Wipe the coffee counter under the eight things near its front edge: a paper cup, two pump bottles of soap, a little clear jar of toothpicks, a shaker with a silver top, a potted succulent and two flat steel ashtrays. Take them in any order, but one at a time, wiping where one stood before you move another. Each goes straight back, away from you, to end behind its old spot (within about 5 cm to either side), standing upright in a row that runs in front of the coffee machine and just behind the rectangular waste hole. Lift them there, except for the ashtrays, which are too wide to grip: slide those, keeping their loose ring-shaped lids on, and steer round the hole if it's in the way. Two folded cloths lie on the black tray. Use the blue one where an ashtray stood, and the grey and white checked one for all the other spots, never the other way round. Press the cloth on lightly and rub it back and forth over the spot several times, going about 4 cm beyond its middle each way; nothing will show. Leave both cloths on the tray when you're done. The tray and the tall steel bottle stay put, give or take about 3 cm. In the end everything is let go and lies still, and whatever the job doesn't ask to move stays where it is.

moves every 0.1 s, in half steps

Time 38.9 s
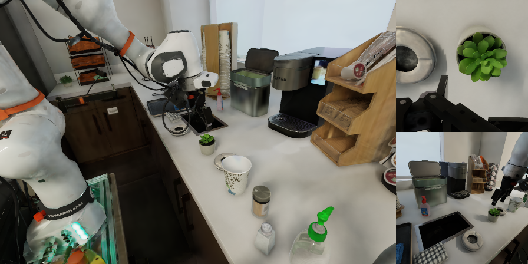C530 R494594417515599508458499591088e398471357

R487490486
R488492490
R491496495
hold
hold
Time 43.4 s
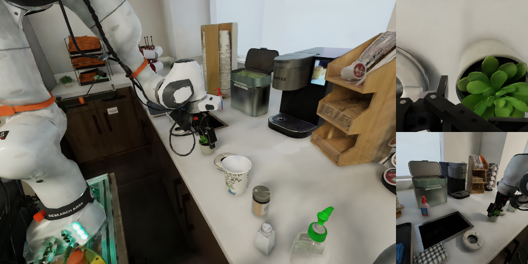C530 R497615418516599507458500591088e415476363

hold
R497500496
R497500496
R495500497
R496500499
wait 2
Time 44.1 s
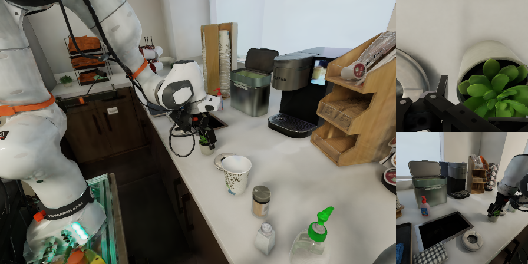C530 R497615418516599507459500591088e415476363

hold
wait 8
R500498500500500500460
R500498500500500500460
R498498498500500500460
R498500498500500500460
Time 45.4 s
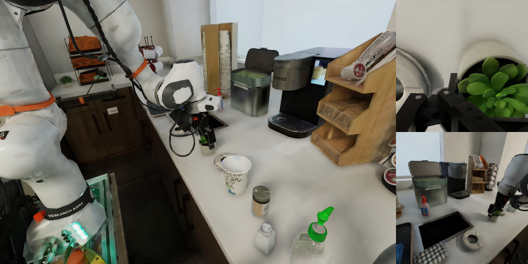C530 R497615418516598507458500591071e415475363

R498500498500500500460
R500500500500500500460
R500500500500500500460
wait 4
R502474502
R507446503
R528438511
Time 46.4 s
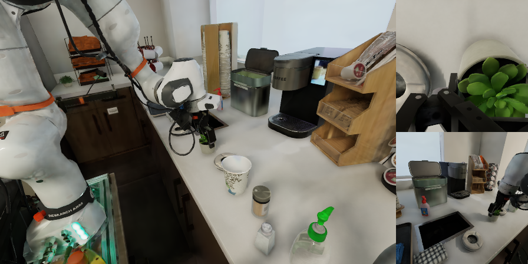C530 R497612418517598507459501591070e414475363

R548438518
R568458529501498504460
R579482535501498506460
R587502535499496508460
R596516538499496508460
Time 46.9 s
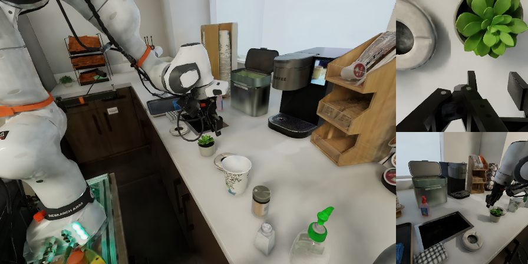C530 R508603422520598507460501592033e413475362

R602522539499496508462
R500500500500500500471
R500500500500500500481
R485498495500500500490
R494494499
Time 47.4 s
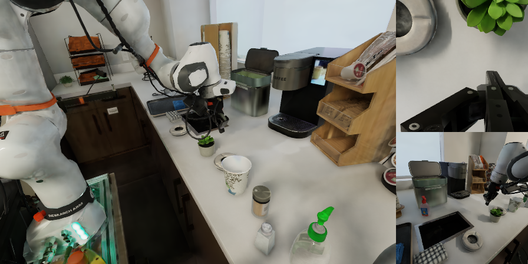C530 R512603423519598507460501592000e418477364

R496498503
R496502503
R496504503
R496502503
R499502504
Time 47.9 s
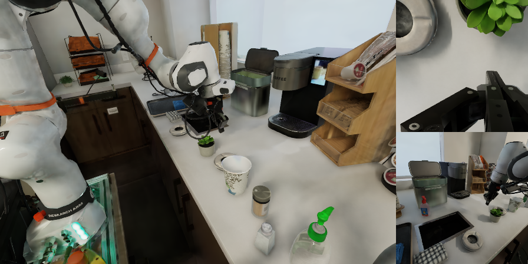C530 R512603423519598507460501592000e417476363

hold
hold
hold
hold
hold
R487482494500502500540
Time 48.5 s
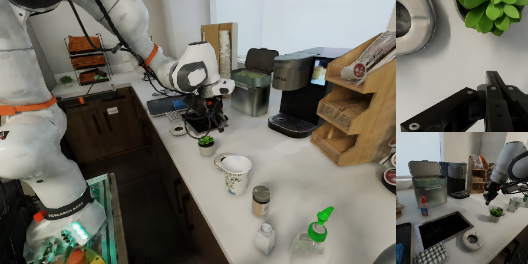C530 R512603424519598508460501592001e417476363

R473462486500504502540
R451454476498508502540
R433452465499512504540
R422458459497514505540
R422468459497514505540
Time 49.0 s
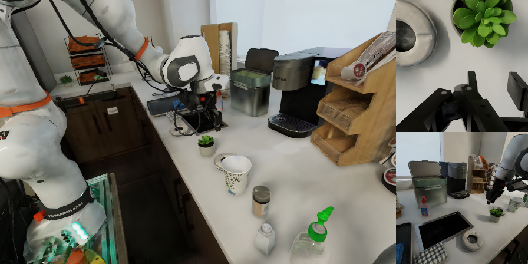C530 R505597421519598508466499594042e409473361

R428476462497512505540
R448484471497508505540
R457488475497506505533
R464488480497506505524
R466490482497506505516
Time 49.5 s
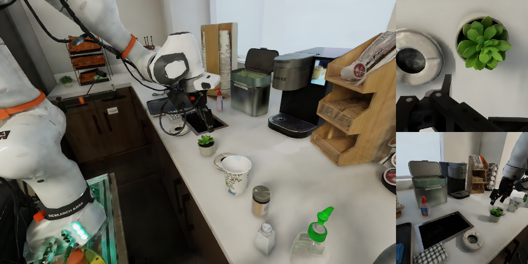C530 R498595417518598506471499596081e400472358

R467490486497506505507
R469490485496504503500
R469490487496504503500
R471490487496504503500
R474490488497504505500
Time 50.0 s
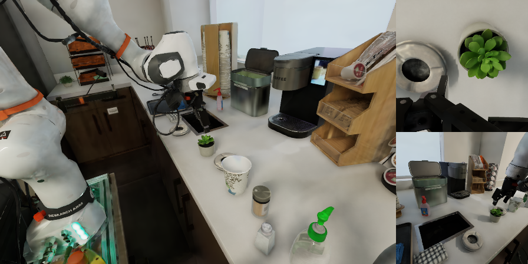C530 R494594414518598505474500597088e396471357

R478492492
R483492495
R487494496
R489496498
R489496498
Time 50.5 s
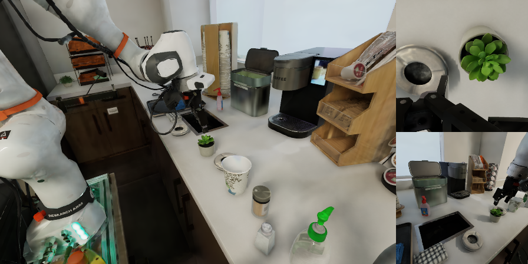C530 R493593414518598505475499597088e394471356

R489496498
R492496499
R496496499
hold
hold
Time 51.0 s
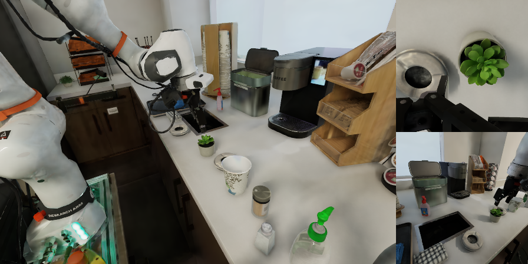C530 R491593414516599504475500597088e393471356

hold
R504500499
R504500499
R504500499
R504500499
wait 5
R507522503
R511546504
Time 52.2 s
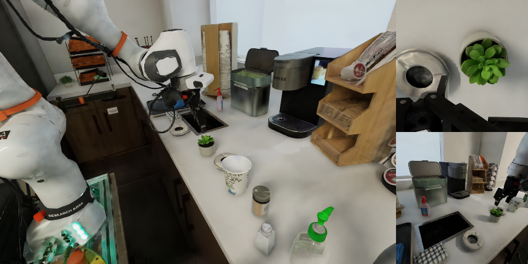C530 R491593413516599504475500597088e394471356

R513568506
R520582509
R519586507
R519580507
R517568507
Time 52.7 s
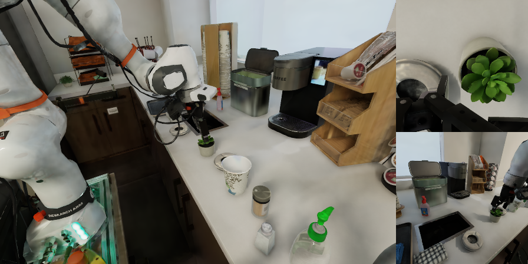C530 R493603414515599504476500597088e403472359

R515548505
R514538508
R516530507
R516528507
R516528507
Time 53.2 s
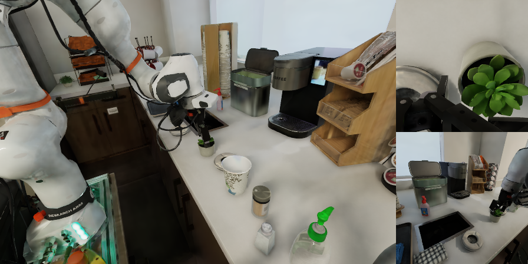C530 R494610414515599504476500597088e409473361

R513530506
R513530506
R513530506
R513524506
R511518506
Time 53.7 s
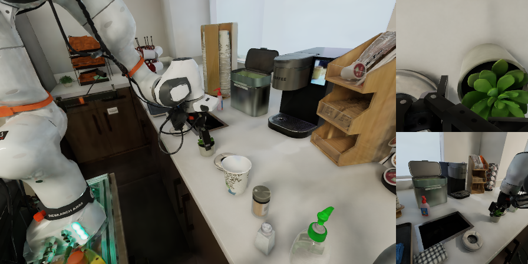C530 R494613415515599504476500597088e412474362

R511512504
R511510504
R511508504
R509510503
R506510501
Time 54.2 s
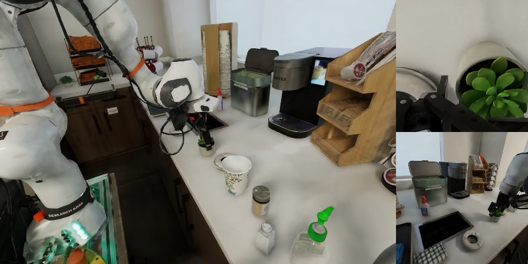C530 R495614415516599504475500597088e413475362

R506508499
R504504499
hold
hold
hold
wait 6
